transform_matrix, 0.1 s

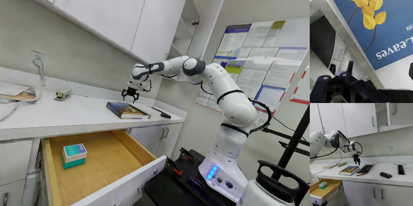R 768 13 71, 6 -4 -100, 57 82 0, 88. Camera 23 623 250, 59 -80 -12, -74 -60 31
matrix: -0.822 0.567 0.058 0.768 0.566 0.824 -0.040 0.013 -0.070 0.000 -0.998 0.071; gripper: 0.088

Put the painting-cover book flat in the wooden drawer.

matrix: -0.821 0.564 0.083 0.786 0.561 0.825 -0.062 0.013 -0.104 -0.004 -0.995 0.028
